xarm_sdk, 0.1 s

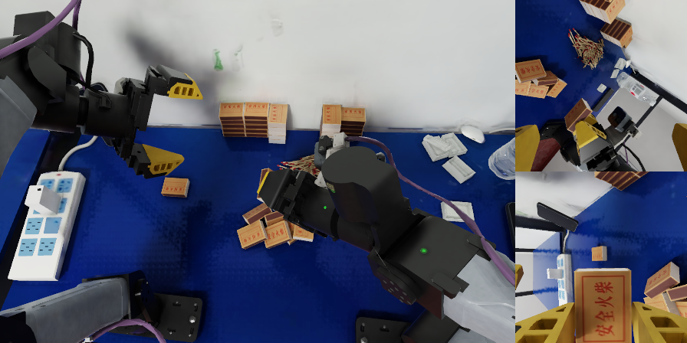R 192 16 154, 45 72 -52, 0 -59 -81, 35. L 248 152 232, 30 -73 -62, 64 -33 70, 92. Camera -12 -13 619, 45 11 -89, 11 -99 -7
right.set_servo_cartesian([192.0, 15.7, 153.5, -122.8, -15.6, -22.3])
right.set_gripper_position(320)
left.set_servo_cartesian([248.2, 152.1, 231.9, 131.3, 21.4, 40.2])
left.set_gripper_position(842)

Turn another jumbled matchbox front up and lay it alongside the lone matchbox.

right.set_servo_cartesian([226.1, 43.2, 244.6, -96.7, -17.6, -25.1])
right.set_gripper_position(226)
left.set_servo_cartesian([251.6, 122.6, 273.1, 121.2, 43.3, 38.7])
